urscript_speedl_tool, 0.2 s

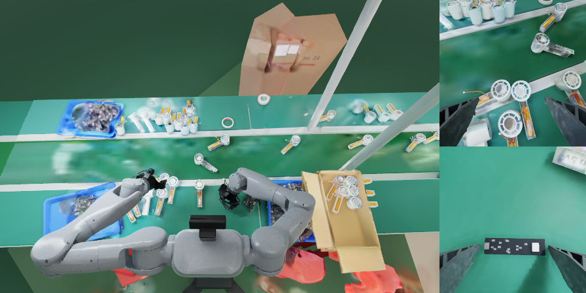R 36 1331 382, -31 93 -20, -55 0 84, 78. L -305 1142 448, 20 80 56, 95 -2 -32, 78. Camera 1347, 1 87 49, 100 -1 0

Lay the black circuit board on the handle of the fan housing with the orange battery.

speedl(in_tool([-0.006, -0.002, 0.009, 0.00, 0.00, 0.00]), a=5) # right
rq_move(0) # right
speedl(in_tool([0.000, 0.000, 0.000, 0.00, 0.00, 0.00]), a=5) # left
rq_move(0) # left
